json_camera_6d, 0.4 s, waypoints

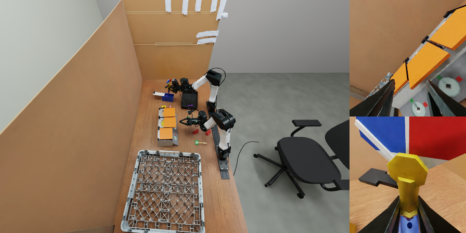R -54 -295 1333, -90 -11 41, 35 -74 58, 23. L 55 42 1111, -100 0 9, 9 -4 100, 47. Camera 1060, 0 -61 -79
{"right": {"position": [-0.054, -0.295, 1.333], "rotation": [-0.242, -0.667, -0.705, 0.352, -0.737, 0.576], "gripper": 0.023}, "left": {"position": [0.055, 0.042, 1.111], "rotation": [-0.007, -0.999, -0.035, 0.093, -0.036, 0.995], "gripper": 0.047}}

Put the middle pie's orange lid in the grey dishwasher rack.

{"right": {"position": [-0.054, -0.295, 1.333], "rotation": [-0.242, -0.666, -0.705, 0.354, -0.737, 0.575], "gripper": 0.000}, "left": {"position": [0.053, 0.048, 1.143], "rotation": [0.018, -0.989, 0.148, 0.085, 0.149, 0.985], "gripper": 0.048}}
